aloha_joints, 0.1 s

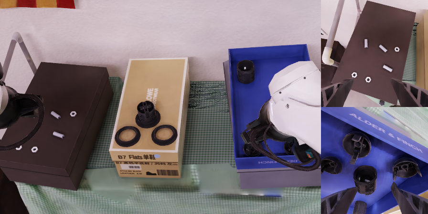R joints 35 -68 -37 -86 -39 -42 26, 565 -35 181, 47 15 -87, -49 87 -11, 53. L joints -61 -68 105 -75 -157 41 -12, 537 442 233, 46 9 -88, 18 -98 0, 57. Camera -2 3 957, 61 18 -78, 11 -98 -14
[-1.067, -1.180, 1.829, -1.314, -2.734, 0.722, -0.207, 0.65, 0.618, -1.195, -0.651, -1.493, -0.673, -0.736, 0.451, 0.60]

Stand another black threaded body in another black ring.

[-1.067, -1.180, 1.829, -1.314, -2.734, 0.722, -0.207, 0.66, 0.638, -1.192, -0.676, -1.500, -0.692, -0.742, 0.427, 0.61]
